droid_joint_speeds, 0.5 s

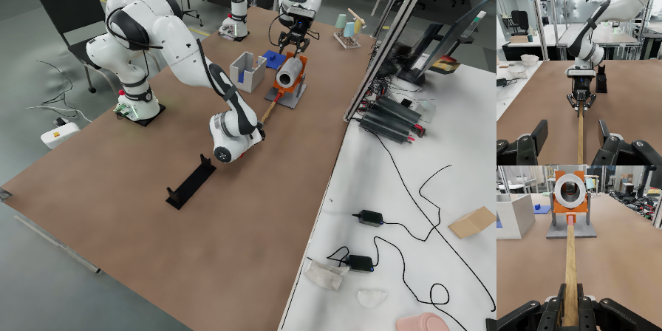R joints -18 42 8 -105 66 108 -145, 597 -402 82, 2 92 -39, 100 -1 1, 17. L joints -28 43 -19 -73 -69 143 101, 596 -137 332, 2 -93 -37, -100 -2 0, 66. Camera 854 -1140 861, -21 54 -82, 89 45 7

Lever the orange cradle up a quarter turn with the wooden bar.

[0.02, 0.00, 0.04, -0.02, 0.02, 0.05, 0.00, 1.00, 0.00, 0.00, 0.00, 0.00, 0.00, 0.00, 0.00, 0.25]
